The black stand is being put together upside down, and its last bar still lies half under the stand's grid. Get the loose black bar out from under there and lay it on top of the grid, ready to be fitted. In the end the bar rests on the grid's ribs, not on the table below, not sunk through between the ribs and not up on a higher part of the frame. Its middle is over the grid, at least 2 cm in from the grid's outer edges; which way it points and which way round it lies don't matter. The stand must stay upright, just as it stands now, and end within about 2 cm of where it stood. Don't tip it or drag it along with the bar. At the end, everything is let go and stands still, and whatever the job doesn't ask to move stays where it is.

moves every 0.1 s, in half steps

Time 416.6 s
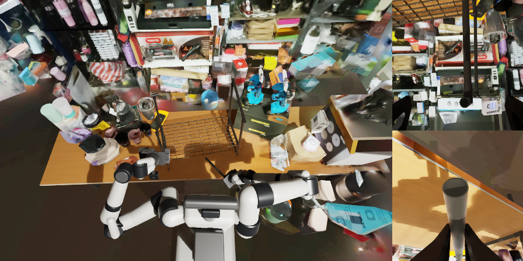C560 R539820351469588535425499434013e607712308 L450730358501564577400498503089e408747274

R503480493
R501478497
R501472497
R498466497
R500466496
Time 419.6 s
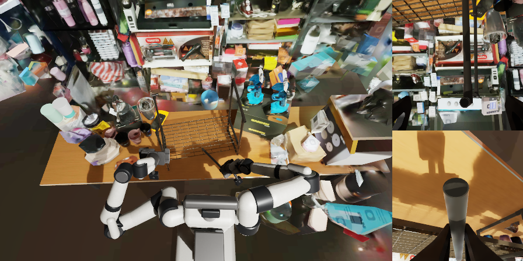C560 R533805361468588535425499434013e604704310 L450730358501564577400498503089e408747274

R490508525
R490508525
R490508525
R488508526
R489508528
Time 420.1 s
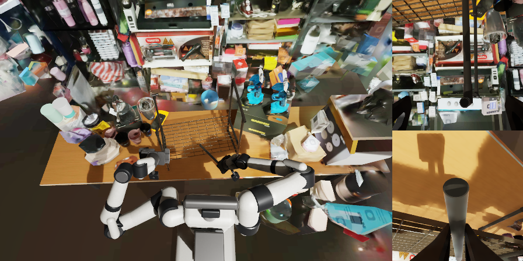C560 R529805367468588535425499434013e602706316 L450730358501564577400498503089e408747274

R493508519
R494508518
R492508521
R490506530
R486506527
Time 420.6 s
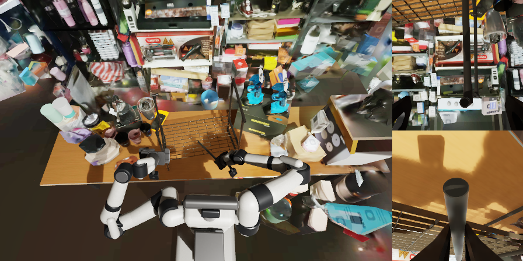C560 R526804373469588535425499434013e599708320 L450730358501564577400498503089e408747274

R490508525
R488508526
R488508526
R487508525
R492508517
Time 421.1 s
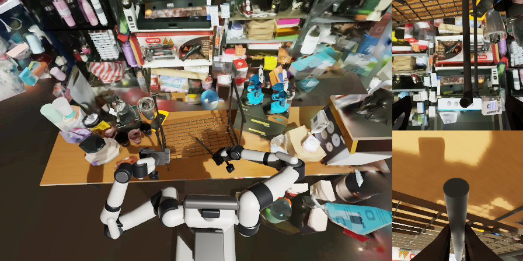C560 R523804379469588535425500434013e596710324 L450730358501564577400498503089e408747274

R492508517
R489508521
R486508527
R485508526
R486508523
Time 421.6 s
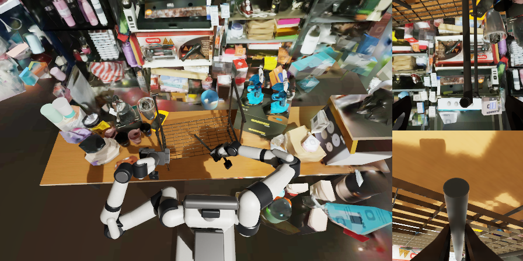C560 R521805385470588536425501434013e594712328 L450730358501564577400498503089e408747274

R484508524
R484506527
R484508524
R490508514
R488510515
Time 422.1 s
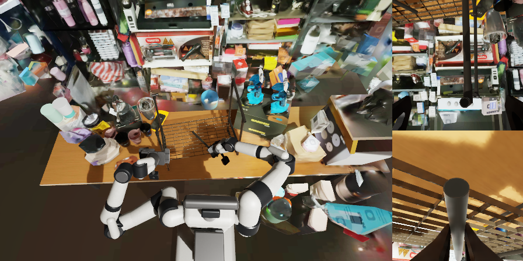C560 R517805391470588536425501434013e590714332 L450730358501564577400498503089e408747274

R488512519
R485510526
R484510524
R485512521
R488512519
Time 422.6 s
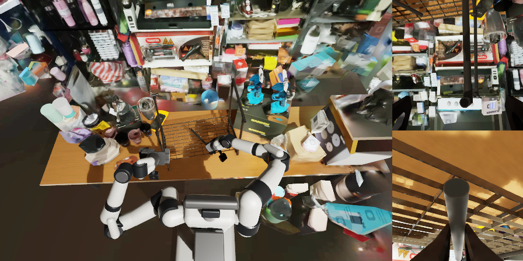C560 R514805397469588535424500434013e586717336 L450730358501564577400498503089e408747274

R490510518
R492508517
R491508515
R491510512
R494510513
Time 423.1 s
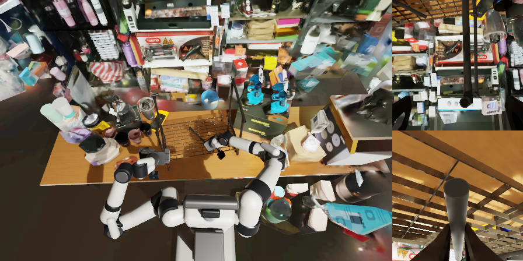C560 R512806401469588535425500434013e583718338 L450730358501564577400498503089e408747274

R498508508
R499512506
R499516506e499520503
R498518504
R498518501
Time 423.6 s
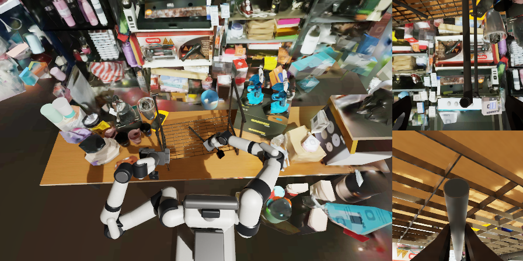C560 R511807402469588535425500434013e582721339 L450730358501564577400498503089e408747274

R499518503
R500518504
R500518504
R498516504
R499516506
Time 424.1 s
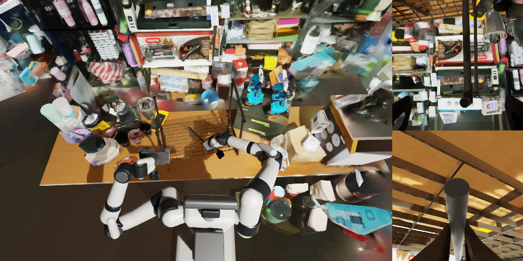C560 R511809403470589535425500434013e581722339 L450730358501564577400498503089e408747274

R496516505
R499516506
R498512504
R499508506
R498506504
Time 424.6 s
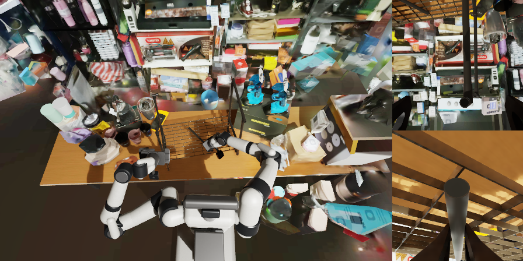C560 R510811403470589534425500434013e580724340 L450730358501564577400498503089e408747274

R499506503
R499506503
R499506503
R499504503
hold
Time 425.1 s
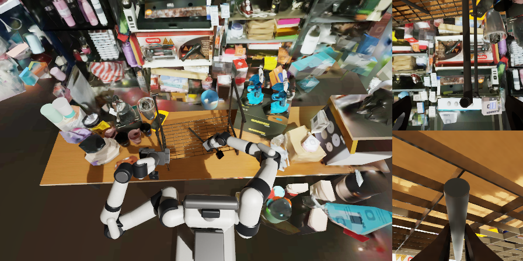C560 R510812403470589534425500434013e580724340 L450730358501564577400498503089e408747274

hold
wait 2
R500500500500500500528
R500500500500500500528
R500500500500500500523
R500500500500500500505
